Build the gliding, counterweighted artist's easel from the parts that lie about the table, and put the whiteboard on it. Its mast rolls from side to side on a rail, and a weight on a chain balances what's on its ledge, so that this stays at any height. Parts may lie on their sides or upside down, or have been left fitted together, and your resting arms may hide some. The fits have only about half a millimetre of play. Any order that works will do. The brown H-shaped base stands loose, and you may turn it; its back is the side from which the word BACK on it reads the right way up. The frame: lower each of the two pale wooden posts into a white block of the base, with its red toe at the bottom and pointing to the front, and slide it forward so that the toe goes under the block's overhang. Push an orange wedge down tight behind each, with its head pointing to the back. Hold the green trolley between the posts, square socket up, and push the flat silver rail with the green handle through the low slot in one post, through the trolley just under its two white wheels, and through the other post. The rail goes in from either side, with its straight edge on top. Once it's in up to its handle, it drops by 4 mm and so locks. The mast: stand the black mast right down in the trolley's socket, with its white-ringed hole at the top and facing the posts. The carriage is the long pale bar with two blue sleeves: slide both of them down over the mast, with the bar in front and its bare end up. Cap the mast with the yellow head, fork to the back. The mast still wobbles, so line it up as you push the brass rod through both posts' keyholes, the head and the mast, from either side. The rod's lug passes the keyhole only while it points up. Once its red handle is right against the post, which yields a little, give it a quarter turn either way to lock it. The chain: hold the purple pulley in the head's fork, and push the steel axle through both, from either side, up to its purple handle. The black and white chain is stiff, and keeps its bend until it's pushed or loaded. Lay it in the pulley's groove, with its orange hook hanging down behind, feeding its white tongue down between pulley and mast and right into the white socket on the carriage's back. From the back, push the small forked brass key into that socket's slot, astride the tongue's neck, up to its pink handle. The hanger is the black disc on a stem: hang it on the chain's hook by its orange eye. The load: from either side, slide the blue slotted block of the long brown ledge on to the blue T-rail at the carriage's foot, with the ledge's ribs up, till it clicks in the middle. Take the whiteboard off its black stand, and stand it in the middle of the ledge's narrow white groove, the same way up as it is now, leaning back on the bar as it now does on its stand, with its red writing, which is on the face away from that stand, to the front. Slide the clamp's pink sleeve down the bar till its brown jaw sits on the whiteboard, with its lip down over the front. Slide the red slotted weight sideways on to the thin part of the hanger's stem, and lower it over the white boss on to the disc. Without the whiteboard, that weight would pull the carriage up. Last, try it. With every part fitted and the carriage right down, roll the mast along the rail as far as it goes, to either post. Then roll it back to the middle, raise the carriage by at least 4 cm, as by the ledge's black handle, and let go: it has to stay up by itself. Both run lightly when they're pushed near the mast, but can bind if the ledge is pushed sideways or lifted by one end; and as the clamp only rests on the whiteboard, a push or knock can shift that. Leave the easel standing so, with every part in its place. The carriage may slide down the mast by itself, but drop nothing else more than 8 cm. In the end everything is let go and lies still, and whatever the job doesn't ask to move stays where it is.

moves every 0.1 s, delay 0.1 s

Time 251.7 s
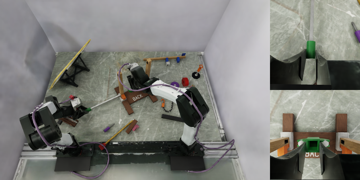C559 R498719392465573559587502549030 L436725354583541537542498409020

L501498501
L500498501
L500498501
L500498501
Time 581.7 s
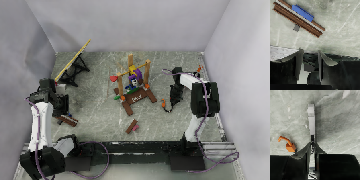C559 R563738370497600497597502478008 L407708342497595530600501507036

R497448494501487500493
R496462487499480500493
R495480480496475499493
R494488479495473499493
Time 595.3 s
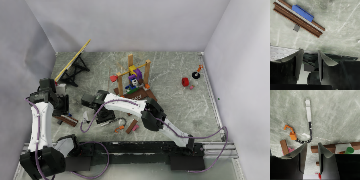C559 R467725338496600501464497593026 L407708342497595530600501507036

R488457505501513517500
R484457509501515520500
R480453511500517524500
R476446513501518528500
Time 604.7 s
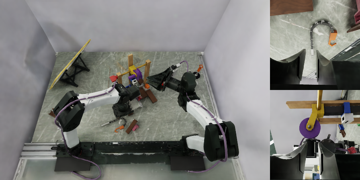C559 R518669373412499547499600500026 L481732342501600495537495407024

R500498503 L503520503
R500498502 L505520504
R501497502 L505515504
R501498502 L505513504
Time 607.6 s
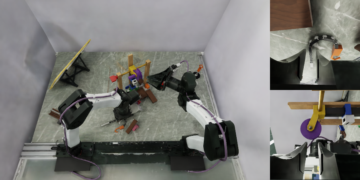C559 R518668373412498548498600501026 L481743343502600496537495407024

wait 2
L501501500
hold
L501502500
L501502500
L502502500
L501502500
hold
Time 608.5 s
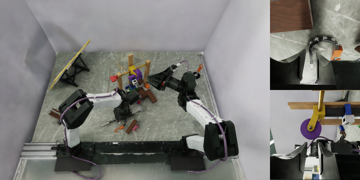C559 R518668373412498548498600501026 L482744343502600496537495407024

hold
L500500500
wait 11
L501499501
L502497501
L502497501
L503496502
L503496502
L503496502
L503498502
L503499502
L503499502
L503499502
L503499502
L503499502
L503499502
L503499502
L503499502
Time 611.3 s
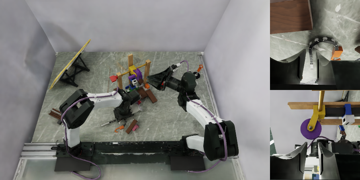C559 R518668373412498548498600501026 L482744343501600495537495407024

L502499501
L502499501
L502499501
L501498501500500499494
L501498501500500499494
L501498501500500499477
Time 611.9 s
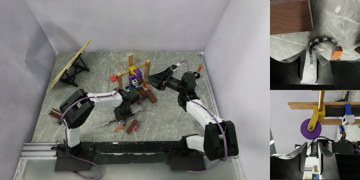C559 R518668373412498548498600501026 L482744343501600495537495407019

L501498501501500499481
L501498500501500499490
L501498500501500499492
L501498500500500499492
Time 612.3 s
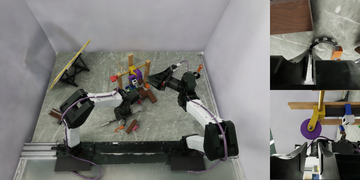C559 R518668373412498548498600501026 L482744343502600495537495407008

L501498501500500499492
L501498501
L501498501
L501498500
L501498500
L500498500
L501498500
L501498500
L501498500
L500498500
L500498500
L500498500
L500498500
L500498500
hold
L500498500
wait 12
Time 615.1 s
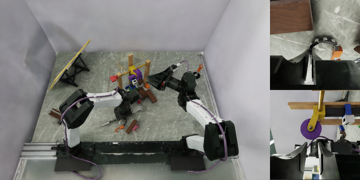C559 R518668373412498548498600501026 L482743343503600495537495407008

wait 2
L499490499
L499480499
L492463491
L487450484
L482437480501498497492
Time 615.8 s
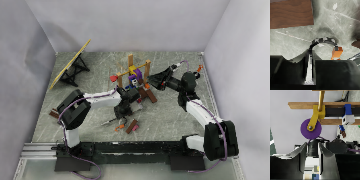C559 R518668373412498548498600501026 L482736343505600497537495407008

L480430479501495494492
L480428478501493491492
L478428478500491489492
L478432478500491487492
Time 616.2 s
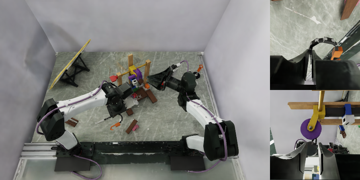C559 R518668373412498548498600501026 L477712338517598503539496408008

L478436479500490485492
L488445485501490483492
L498452492502491481492
L511459502502492479492
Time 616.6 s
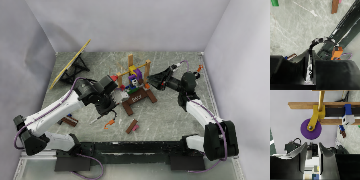C559 R518668373412498548498600501026 L472690334536592512545494411008

L519463511503492478492
L527463519505493476492
L535460526508494474492
L540455533511496471492
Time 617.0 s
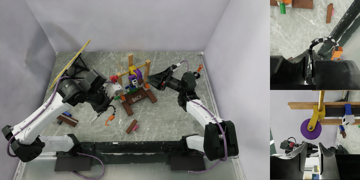C559 R518668373412498548498600501026 L474680337552583519550488414008

L543451537513496470492
L543447542515497470492
L544443543516498470492
L542438545518499469492
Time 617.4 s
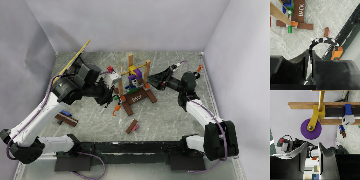C559 R518668373412498548498600501026 L482668347568566530550487415008

L541436546518500470492
L538434546519501471492
L536431546520502471492
L533429544521502472492
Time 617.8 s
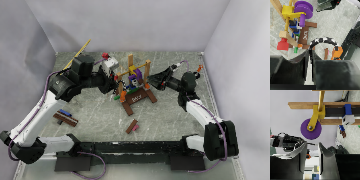C559 R518668373412498548498600501026 L489651358581543540548489413008

L530427543522503473492
L528424542524503473492
L527423543525504474492
L528441540520503480492
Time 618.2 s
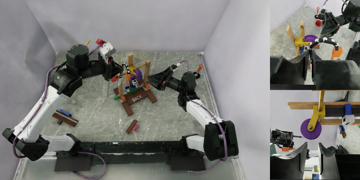C559 R518668373412498548498600501026 L493634368588517545546496411008

L529458535514503485492
L528474529509502490492
L524483524506501493492
L520485520505501494492
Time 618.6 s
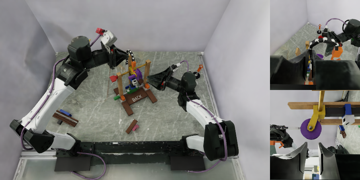C559 R518668373412498548498600501026 L498627377589506545545501411008

L518486516504501494492
L517487514504501494492
L517489513503501495492
L518490513503501495492
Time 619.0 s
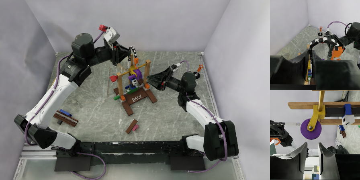C559 R518668373412498548498600501026 L500627380589505545545501411008

L518490513503501495492
L517491512503501495492
L514490510502500496492
L513490508502500496492
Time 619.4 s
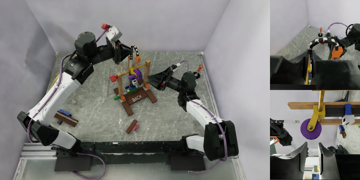C559 R518668373412498548498600501026 L502627382590505544544501410008

L511489507503500496492
L510492506502500496492
L510494507502500496492
L510494507502500496492
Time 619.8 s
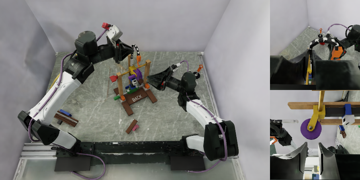C559 R518668373412498548498600501026 L503626382590503544544502410008

L510494507502500496492
L510494507501500496492
L510494507501500496492
L509495507501500497492
L507494506502500497492
L506493505502500497492
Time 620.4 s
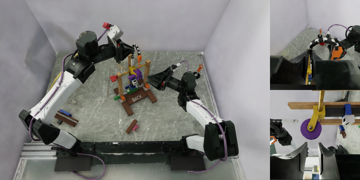C559 R518668373412498548498600501026 L504626382590503544544501410008

L506492505502500497492
L506493505502500497492
L506493505502500497492
L506493505502500497492
L506493505502500497492
L506493505502500497492
L506494504502500497492
L504495502
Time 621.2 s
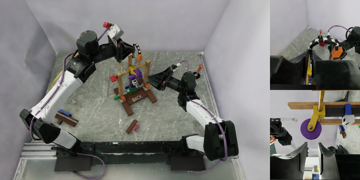C559 R518668373412498548498600501026 L505625383590501544544501410008

L502495500
L501497500
hold
hold
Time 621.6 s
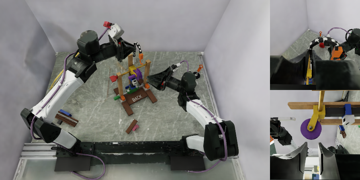C559 R518668373412498548498600501026 L505624383590500543543502410008

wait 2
L500502500
L500505500500499500492
L499509500
L499513500499498499492
L498517500
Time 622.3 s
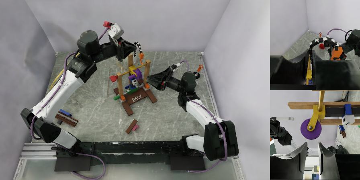C559 R518668373412498548498600501026 L506626384590499543543502410008

L497515499
L495508497501498498492
L494505496502498498492
L494505495502497498492
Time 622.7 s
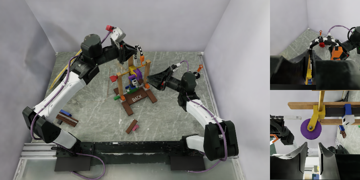C559 R518668373412498548498600501026 L506630385590500544544500410008

L494505495502497498492
L495503496501498498492
L494501496
L494499497
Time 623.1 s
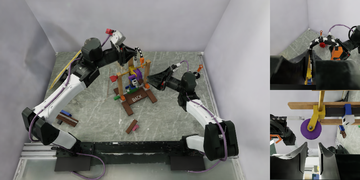C559 R518668373412498548498600501026 L506632384589498545545501411008

L494500497
L494501497
L494502497
L494502497
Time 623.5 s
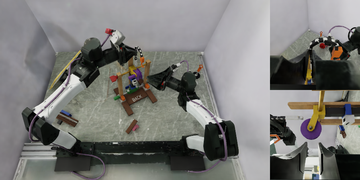C559 R518668373412498548498600501026 L506631384589497545545501411008

L494502497
L494502497
L494502497
L494502497
L494502497
L496500498
L497501500
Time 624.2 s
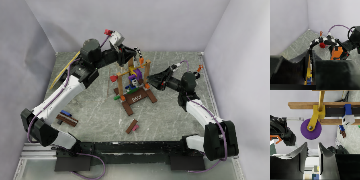C559 R518668373412498548498600501026 L505631383589497545545501411008

L498502502
L499503502
L499502502
L499502502
L499502502
L499502502
L499502502
L499502502
L499502501
L500502501
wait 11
L500502500
L500503500
L500504500501501501492
L499503500
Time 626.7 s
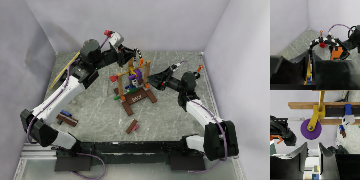C559 R518668373412498548498600501026 L505633383589498546546500411008

L500502500
L500502500
L500501499
L499501499
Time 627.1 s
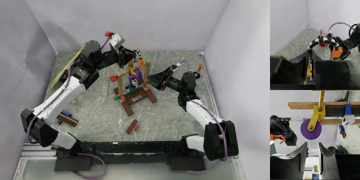C559 R518668373412498548498600501026 L505635384589499546546500411008

L499501499
L499500499
L499499498
L498498498503501499492
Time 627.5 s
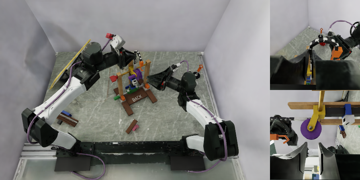C559 R518668373412498548498600501026 L506637384589499546546500411008

L498496498503501499492
L498493497503501499492
L498491497503501499492
L498491497503501499493
